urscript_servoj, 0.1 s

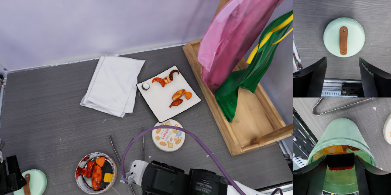R joints 61 81 65 -53 -1 0, 136 -59 131, 16 31 -94, 88 -48 -1, 50. L joints 25 83 61 -52 7 22, 250 418 102, 29 1 -96, 5 -100 1, 57. Camera 147 2 769, 42 -10 -90, -22 -98 0
servoj([1.0592, 1.4118, 1.1299, -0.9302, -0.0103, -0.0031]) # right
rq_move(110) # right
servoj([0.4426, 1.4554, 1.0659, -0.9092, 0.1162, 0.3767]) # left
rq_move(88) # left

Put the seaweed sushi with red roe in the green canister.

servoj([1.0584, 1.3943, 1.1274, -0.9037, -0.0063, -0.0056]) # right
rq_move(216) # right
rq_move(87) # left
